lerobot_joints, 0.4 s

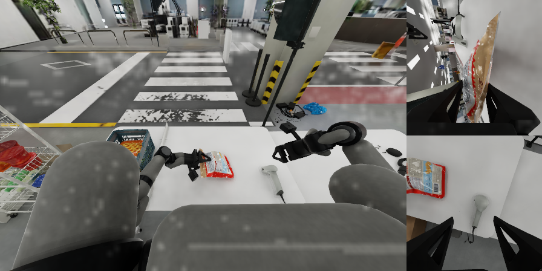R joints 18 53 33 -144 82 89 18, 401 -287 222, 39 13 -91, 31 -95 -1, 79. L joints -5 24 -15 -84 -103 -67 15, 455 34 88, 13 -90 -41, -5 40 -91, 43. Torso joints 684. Base. Camera 65 60 674, 71 -1 -71, -1 -100 0
{"right_j1.pos": 18.2, "right_j2.pos": 53.3, "right_j3.pos": 32.7, "right_j4.pos": -144.0, "right_j5.pos": 81.9, "right_j6.pos": 89.1, "right_j7.pos": 17.7, "right_grip.pos": 88, "left_j1.pos": -4.6, "left_j2.pos": 23.8, "left_j3.pos": -15.2, "left_j4.pos": -84.0, "left_j5.pos": -103.0, "left_j6.pos": -66.5, "left_j7.pos": 14.7, "left_grip.pos": 47, "t1.pos": 683.9, "forward.pos": 0.0, "left.pos": 0.0, "turn_left.pos": 0.0}

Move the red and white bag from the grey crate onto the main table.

{"right_j1.pos": 18.2, "right_j2.pos": 53.3, "right_j3.pos": 32.7, "right_j4.pos": -144.0, "right_j5.pos": 81.9, "right_j6.pos": 89.1, "right_j7.pos": 17.8, "right_grip.pos": 88, "left_j1.pos": -3.8, "left_j2.pos": 25.0, "left_j3.pos": -14.2, "left_j4.pos": -86.7, "left_j5.pos": -98.5, "left_j6.pos": -67.8, "left_j7.pos": 6.6, "left_grip.pos": 100, "t1.pos": 683.9, "forward.pos": 0.0, "left.pos": 0.0, "turn_left.pos": 0.0}
